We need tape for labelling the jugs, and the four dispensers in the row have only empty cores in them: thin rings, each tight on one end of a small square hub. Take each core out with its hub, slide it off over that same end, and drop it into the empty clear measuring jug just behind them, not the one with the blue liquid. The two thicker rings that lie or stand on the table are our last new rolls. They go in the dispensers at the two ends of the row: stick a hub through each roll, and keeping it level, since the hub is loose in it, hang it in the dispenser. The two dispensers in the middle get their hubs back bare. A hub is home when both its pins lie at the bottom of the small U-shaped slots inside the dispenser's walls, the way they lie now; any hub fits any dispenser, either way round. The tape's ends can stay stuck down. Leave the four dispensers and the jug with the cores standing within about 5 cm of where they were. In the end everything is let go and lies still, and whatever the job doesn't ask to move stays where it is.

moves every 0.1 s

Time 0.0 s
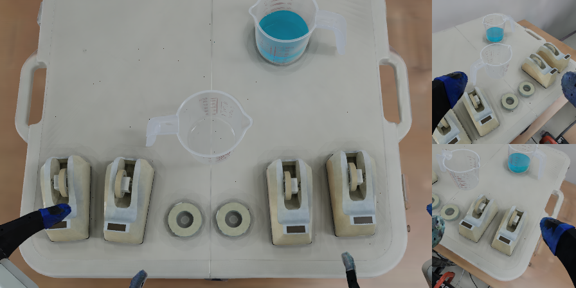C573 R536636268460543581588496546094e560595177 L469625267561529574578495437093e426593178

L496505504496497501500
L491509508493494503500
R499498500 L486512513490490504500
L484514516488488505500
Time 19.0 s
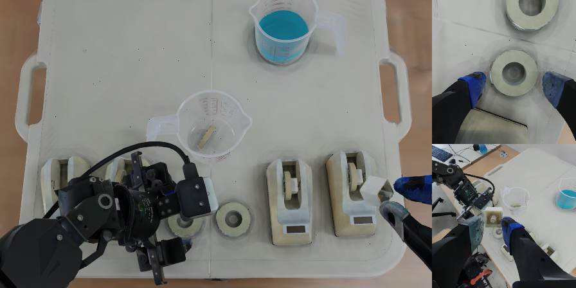C573 R528605271423539551561520577017e586547212 L482682277541591509523499403057e434606235

L498506500
L500503500
L499501501500499500460
L500500501500499500460e498497504
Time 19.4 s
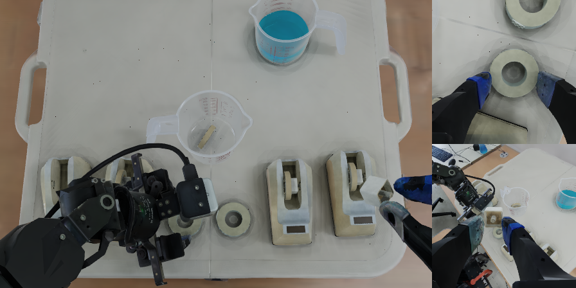C573 R528605271423539551561520577017e586547212 L482683277541591509524499403043e435606235

L500500501500500500460e498497504
L498501500500500500460
L498500501500499500460
hold
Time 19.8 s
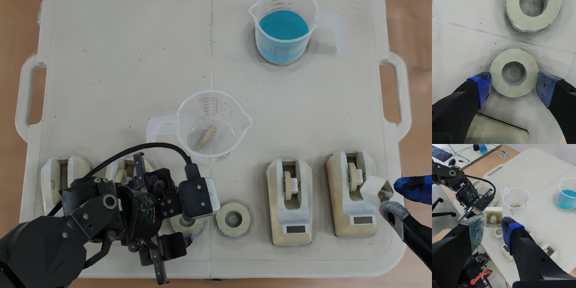C573 R528605271423539551561520577017e586547212 L483683278541591509523499403043e435606236

hold
hold
hold
hold
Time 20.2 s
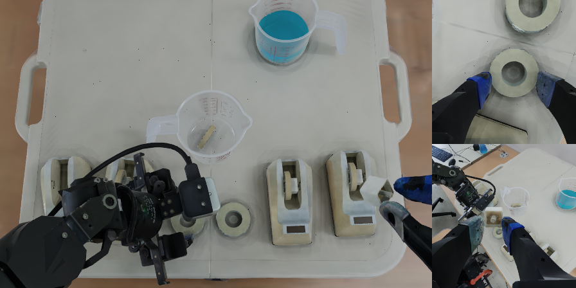C573 R528605271423539551561520577017e586547212 L483683278541591509524499403043e435606236

R497499498502498503490 L499493500
R494498497504496505490 L499485500
R491497495505494508490 L501465501501500493490
R489497495507492510490 L503450501502500487490
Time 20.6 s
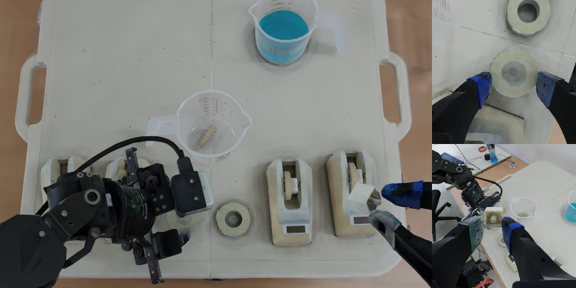C573 R525604269416529546552519583017e587551212 L482673278546588510525498403043e429603234

R488497495508492510490 L499446498503500485490
R488497495508492511490 L500448491502500483490e466475489
R488496495508492511490 L498454487502500482490e468473488
R488496496508493511490 L495459486502500483490
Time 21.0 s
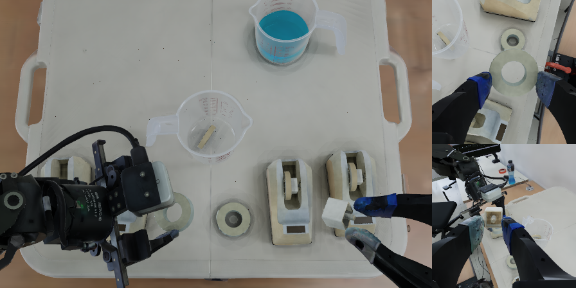C573 R519602265408511537538516591017e588562211 L481653275566574513525494403043e416594229

R488495496509492511490 L496462484502500483490
R488495496509492511490 L496464483501500482490
R488495497508493511490 L495465482501499482490
R487495496508492511490 L494465483501499482490
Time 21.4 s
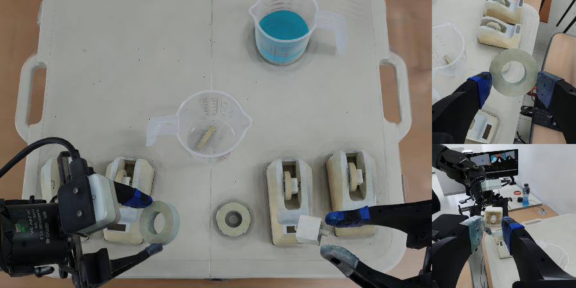C573 R514601262404495526525511596017e587573211 L480639270581557516525491404043e409586223

R487495496509492511490 L495465482501500482490e487475488
R488494497509493511490 L495465483501499483490e489475490
R488494497509493511490 L494467482501500484490
R487495496509492511490e490519516 L495466482501500482490
